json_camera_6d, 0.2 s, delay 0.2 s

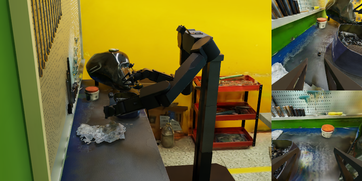R -85 -64 2113, -93 37 0, -12 -31 94, 99. L -170 123 1821, -45 7 89, 88 -15 45, 44. Camera 824, 0 -94 -34
{"right": {"position": [-0.085, -0.064, 2.113], "rotation": [-0.347, -0.878, -0.329, -0.117, -0.307, 0.944], "gripper": 0.099}, "left": {"position": [-0.170, 0.123, 1.821], "rotation": [-0.170, -0.985, -0.008, 0.878, -0.155, 0.452], "gripper": 0.044}}

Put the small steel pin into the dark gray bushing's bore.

{"done": true}
